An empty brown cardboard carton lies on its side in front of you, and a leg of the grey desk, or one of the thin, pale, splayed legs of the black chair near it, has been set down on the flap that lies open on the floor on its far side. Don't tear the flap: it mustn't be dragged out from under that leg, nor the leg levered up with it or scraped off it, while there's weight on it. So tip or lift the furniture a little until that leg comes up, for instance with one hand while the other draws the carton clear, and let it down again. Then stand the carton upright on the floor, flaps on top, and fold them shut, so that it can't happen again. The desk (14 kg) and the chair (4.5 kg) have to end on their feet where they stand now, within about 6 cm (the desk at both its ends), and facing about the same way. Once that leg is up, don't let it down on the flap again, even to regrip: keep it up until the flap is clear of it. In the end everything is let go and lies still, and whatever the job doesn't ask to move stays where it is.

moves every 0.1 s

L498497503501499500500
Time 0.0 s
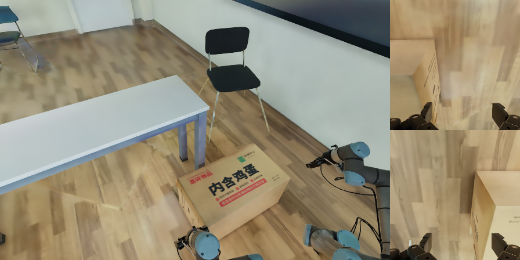C543 R668753451475587543414501449087 L490754349476587543412500452087

L491488511504496501500
L479474525508490502500
L464455540514484503500
L449437555520477503500
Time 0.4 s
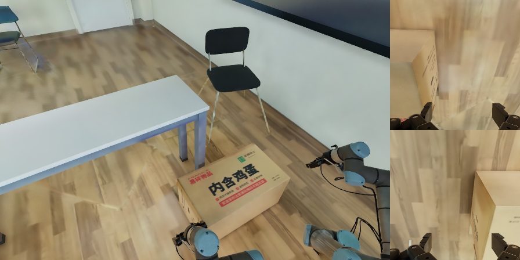C543 R668753451475587543414501449087 L486748354472584547415502447087

L433420568527471503500
L444434556523476503500
L433424562527472503500
L422414565532468502500
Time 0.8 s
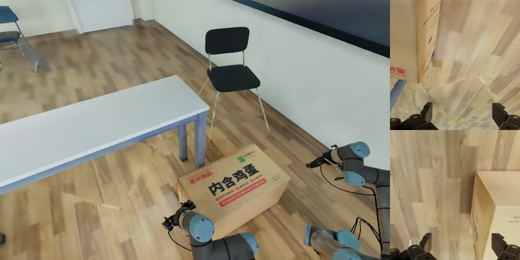C543 R668753451475587543414501449087 L471731369459572555429512431087

L435430552527474502500
L421419556533469501500
L409412557539466501500
L425429544533472501500
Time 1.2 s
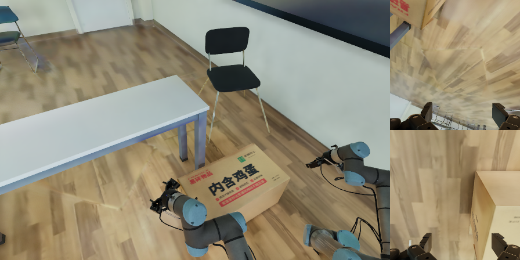C543 R668753451475587543414501449087 L453712383443556560448531421087

L413422544539469501500
L404420540545467501500
L422437530537473500500
L413435525543471500500
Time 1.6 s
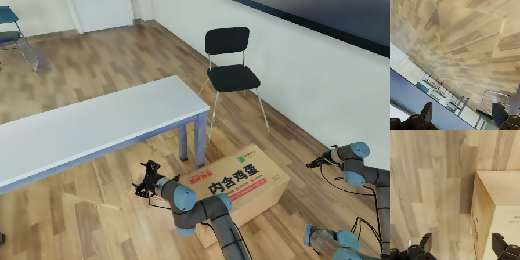C543 R668753451475587543414501449087 L434695392428538559465554423087

L408439518547470500500
L401441511553468501500
L398448502557468501500
L403459493558470502500
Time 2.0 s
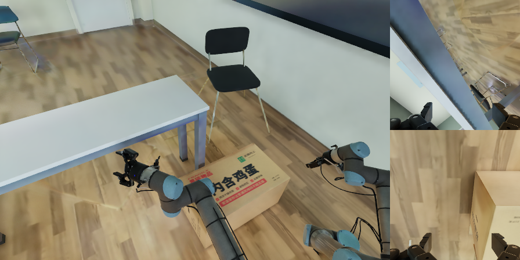C543 R668753451475587543414501449087 L409679396413512547484584448087

L411471485555474503500
L423483480551477503500
L436492478544481503500
L450498479536485503500
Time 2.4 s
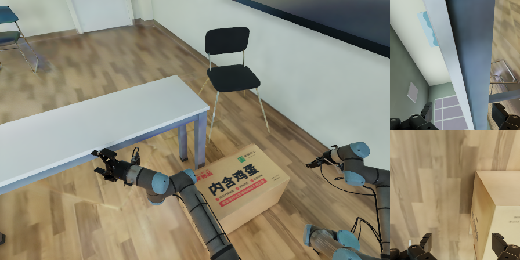C543 R668753451475587543414501449087 L390674392405493530488598485087

L464501483526490503500
L477502488517494502500
L487502492510496501500
L493501496505498501500
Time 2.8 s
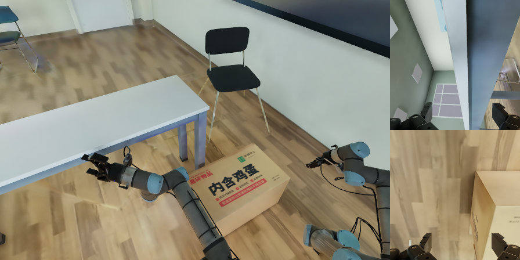C543 R668753451475587543414501449087 L384674389403487522487599501087

L496501498
L498501499
hold
hold
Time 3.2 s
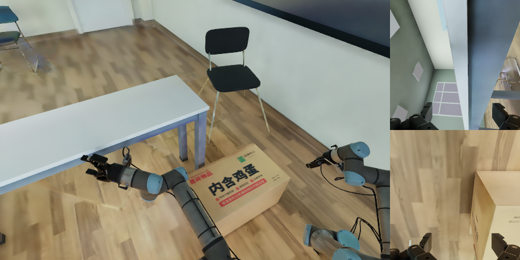C543 R668753451475587543414501449087 L383674389403486521486599503087

hold
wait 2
R499498502
R496493507499500500500
R491486516497500500500
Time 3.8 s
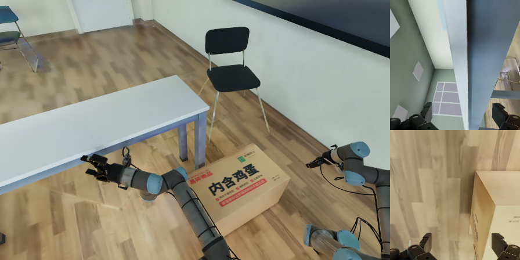C543 R667753451475587543414500449087 L383674389403486521486599503087

R484478528495500501500
R474472540493499501500
R462468553492499500500
R447468565490499500500
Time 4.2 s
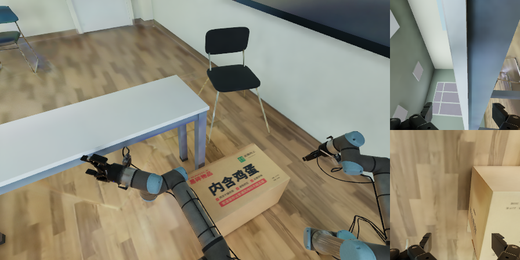C543 R662746460475589538414497449087 L383674389403486521486599503087

R430471576490499499500
R410479584489500498500
R425487566492500498500
R407496567492500497500
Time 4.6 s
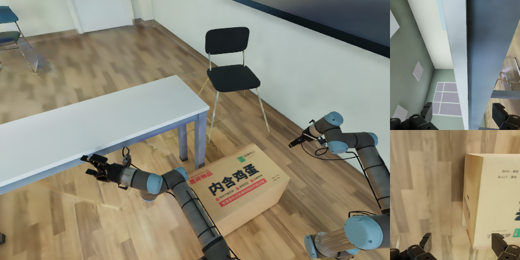C543 R644740478476592530414494449087 L383674389403486521486599502087

R388507565493500496500
R407508550495500497500
R385519549495500496500
R366530542495500496500
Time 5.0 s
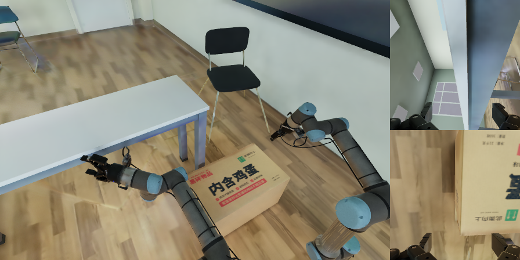C543 R620742491478594526414494449087 L383674389403486521486599503087

R389527531496500496500
R370537524497500496500
R403530514498500497500
R385540506498500496500
